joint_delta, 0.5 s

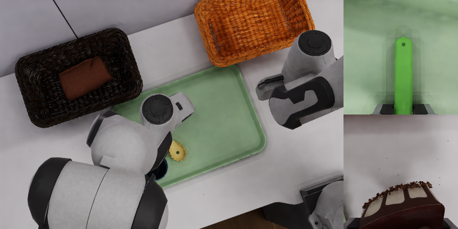R joints -5 20 6 -157 -3 165 53, 328 -312 88, -21 2 -98, -7 -100 0, 57. L joints -34 37 -3 -138 8 173 -14, 356 44 29, -3 0 -100, 26 -97 -1, 16. Camera 208 71 1427, 12 -5 -99, -32 -95 1

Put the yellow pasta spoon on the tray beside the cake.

R500500500500500500500498 L478508521508522515473523
